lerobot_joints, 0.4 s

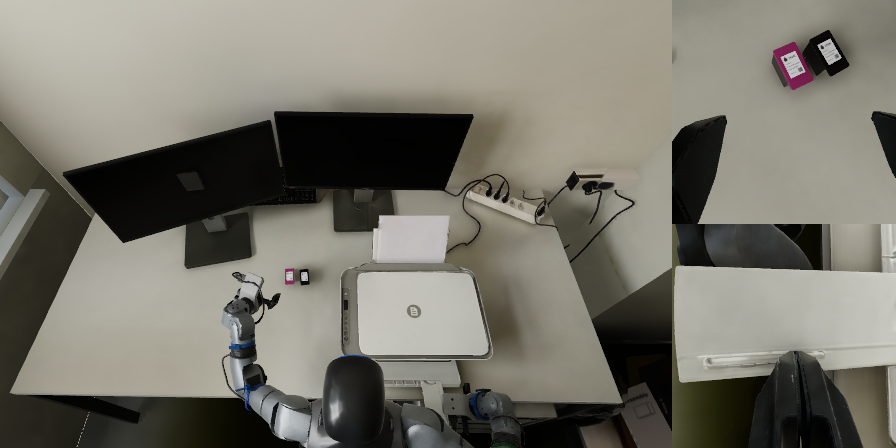R joints 44 -60 -23 -10 7 -29 74, 69 -257 44, 3 51 -86, 100 1 4, 0. L joints -38 52 15 2 2 68 -63, 362 271 147, 73 -31 -61, -38 -93 3, 82. Camera -106 31 1188, 57 3 -82, 4 -100 -1
{"right_j1.pos": 43.8, "right_j2.pos": -60.4, "right_j3.pos": -22.6, "right_j4.pos": -9.6, "right_j5.pos": 7.2, "right_j6.pos": -29.2, "right_j7.pos": 74.0, "right_grip.pos": 0, "left_j1.pos": -37.8, "left_j2.pos": 52.5, "left_j3.pos": 14.7, "left_j4.pos": 2.4, "left_j5.pos": 1.8, "left_j6.pos": 67.9, "left_j7.pos": -63.4, "left_grip.pos": 100}

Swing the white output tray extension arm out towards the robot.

{"right_j1.pos": 52.2, "right_j2.pos": -63.8, "right_j3.pos": -31.9, "right_j4.pos": -11.7, "right_j5.pos": 12.7, "right_j6.pos": -27.2, "right_j7.pos": 77.2, "right_grip.pos": 50, "left_j1.pos": -37.8, "left_j2.pos": 52.5, "left_j3.pos": 14.7, "left_j4.pos": 2.4, "left_j5.pos": 1.8, "left_j6.pos": 67.9, "left_j7.pos": -63.4, "left_grip.pos": 100}
